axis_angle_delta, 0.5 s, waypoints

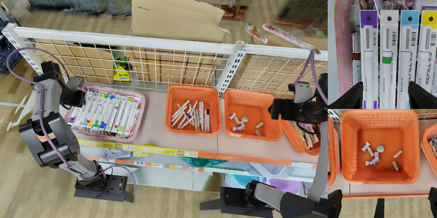R 271 -354 303, 46 1 -89, -1 -100 -2, 90. L 312 457 146, 26 -1 -97, -6 -100 -1, 48. Camera -85 47 909, 47 3 -88, 10 -99 2

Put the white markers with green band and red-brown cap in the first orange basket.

left position: 0.1 0.8 -1.6; rotation: -0.46 0.65 -0.61 2.0; gripper: 4.7
